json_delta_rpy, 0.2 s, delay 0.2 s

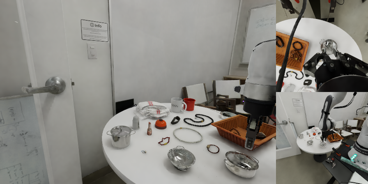R 397 55 110, -1 2 -100, 6 100 2, 32. Camera 430 639 403, 61 -75 -25, -78 -63 1

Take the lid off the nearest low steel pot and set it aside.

{"arm": {"position": {"x": -0.1, "y": 0.8, "z": -1.0}, "grip": 0.39}}
